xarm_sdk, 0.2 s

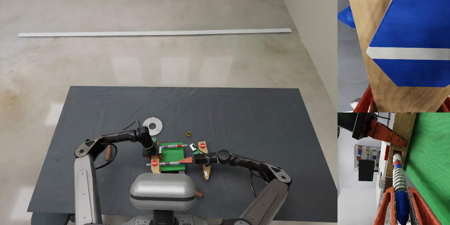R 343 -82 146, -3 97 -23, 19 -22 -96, 13. L 371 65 113, -25 -22 -94, 4 -97 22, 46. Camera 52 -24 1212, 50 1 -87, -1 -100 -2
right.set_servo_cartesian([342.8, -82.3, 146.2, -103.3, -10.1, 4.4])
right.set_gripper_position(116)
left.set_servo_cartesian([370.8, 65.4, 113.1, 167.0, 14.5, -0.8])
left.set_gripper_position(396)

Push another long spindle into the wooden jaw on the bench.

right.set_servo_cartesian([343.0, -74.1, 146.9, -105.3, -34.0, 10.8])
right.set_gripper_position(0)
left.set_servo_cartesian([371.1, 62.3, 114.4, 166.7, 14.6, -0.7])
left.set_gripper_position(16)
